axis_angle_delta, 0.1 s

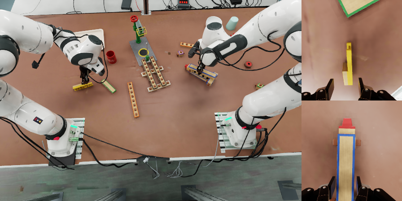R 350 -353 73, -6 -8 -99, 78 -63 0, 43. L 315 432 81, -14 48 -87, -96 -27 0, 50. Camera -257 11 1030, 39 -1 -92, -5 -100 -1

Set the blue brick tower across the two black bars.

right position: 0.0 0.2 0.2; rotation: 0.32 -0.22 0.92 0.1; gripper: 4.2
left gripper: 5.0
